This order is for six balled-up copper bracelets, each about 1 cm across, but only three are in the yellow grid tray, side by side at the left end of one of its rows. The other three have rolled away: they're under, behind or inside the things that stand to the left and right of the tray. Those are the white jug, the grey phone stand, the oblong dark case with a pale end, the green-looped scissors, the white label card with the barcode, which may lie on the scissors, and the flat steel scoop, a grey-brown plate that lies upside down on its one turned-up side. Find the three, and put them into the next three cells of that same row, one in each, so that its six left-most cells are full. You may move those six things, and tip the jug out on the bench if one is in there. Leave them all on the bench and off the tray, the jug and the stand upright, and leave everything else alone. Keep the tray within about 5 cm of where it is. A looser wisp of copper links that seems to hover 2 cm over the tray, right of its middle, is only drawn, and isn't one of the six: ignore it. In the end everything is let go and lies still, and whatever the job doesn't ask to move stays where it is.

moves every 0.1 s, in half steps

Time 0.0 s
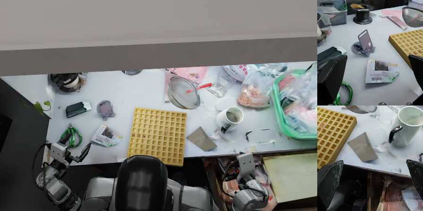C568 R565710287478559577596501527082e558706226 L429712305546526585588495454081e435718238

R503500512 L497502512496502502500
R507500521498502500500 L495502525493506507500
R516502546496506498500 L490506554486512514500
R522504566494508499500 L487510576478516519500
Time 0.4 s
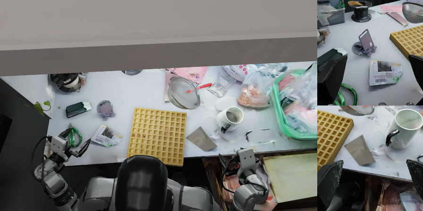C568 R566710293480560577597501525082e561705231 L428711311549533580586498448081e429715243

R531506589490510497500 L482516601469522524500e409434585
R536510602486512500500e545468593 L477524613463522525500e416414607
R541512610484514498500 L474528618461522525500
R535518609484512502500 L475528616463522525500
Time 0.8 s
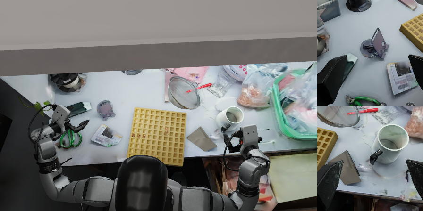C568 R573709312486564576598500518082e568700248 L425713332553556564576501436081e416701263

R535518605484512500500 L473530596465520524500
R536516600486512498500 L473534578467516524500
R536510586487512495500 L476534549474512519500
R533508573489510495500 L475526529480508516500
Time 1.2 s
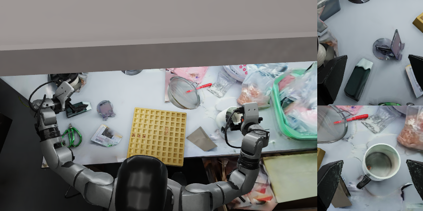C568 R578712330490569571599502512082e568695264 L422715347551570549569500428081e419689282

R526504551491506495500 L483520508487504510500
R520500536495504495500 L490506503495500505500
R510496519 L496496500
R505488511 L500488504e496488498
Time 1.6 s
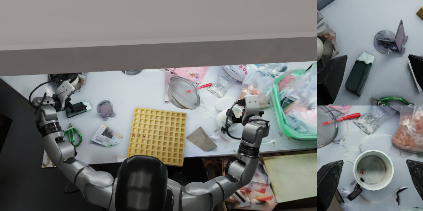C568 R581714334494573568600501509082e567691270 L420719346549575544569498428081e421688286

R499484508 L500488504
R497482508506498499500 L503484506
R497482508506498499500 L503482510506502499500
R497482508506498499500 L501480508506500499500
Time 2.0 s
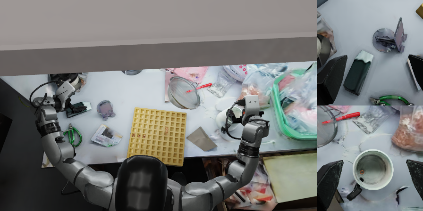C568 R581714334494574567600501509082e567691270 L421719346549575543569497427081e420687285

R497482508506498499500 L499482508506500499500
R497482508506498499500 L501484508
R499484508 L499482508506500499500
R501488506 L501482508506500499500
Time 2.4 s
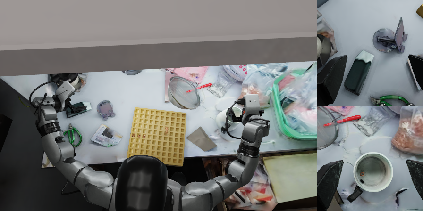C568 R581713335493572569600500509082e567691270 L420719346549575544569497427081e420687286

R500492502 L501482508506500499500
R500496500 L501482508506500499500
R500494500 L503482508506500499500
R500494500 L501482508506500499500
R500496500 L501482506506500499500
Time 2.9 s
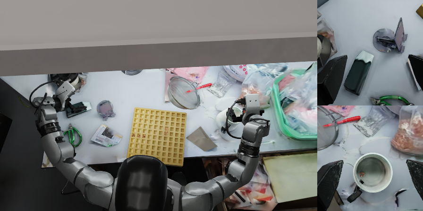C568 R581713336494572569600500509082e567691270 L420719346549575543569497427081e420687286

R500496500 L501482506506500499500
R500496500 L501482508506500499500
R500496500 L501480510508500499500
R500496500 L499480508506500499500
R498496500 L501480508506500499500
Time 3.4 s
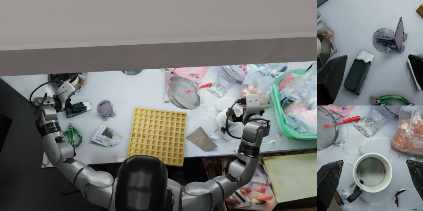C568 R581712336494572569600500509082e567691270 L420719346549576543568497427081e420687286

L501482508506500499500
L501482508506500499500
L501484506
L499484506
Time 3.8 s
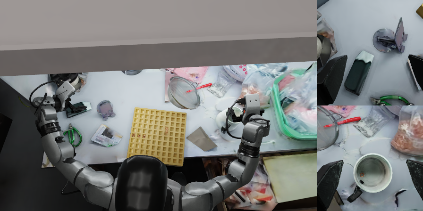C568 R581712336494572569600500509082e567691270 L420719346549576543568497427081e420687285

L504486500506506501500
L509486493506512501500
L523492475506528503500
L532492464507542505500
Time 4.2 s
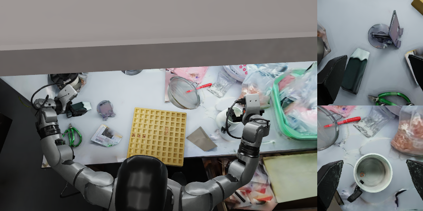C568 R581712336494572569600500509082e567691270 L422722342551577537561497421081e419688283

L543498451507556507500
L550500444509564509500
L555510439507570509500e482492470
L562512442509572509500e487488477
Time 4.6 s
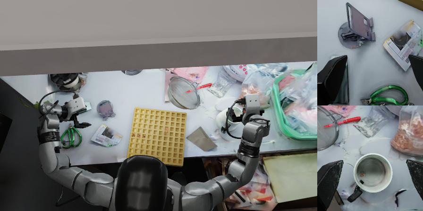C568 R581712336494572569600500509082e567691270 L430726330557581515527499404081e416690278

L566524444507572509500
L568536446505570509500
L563538452505566509500
L559546453505564511500
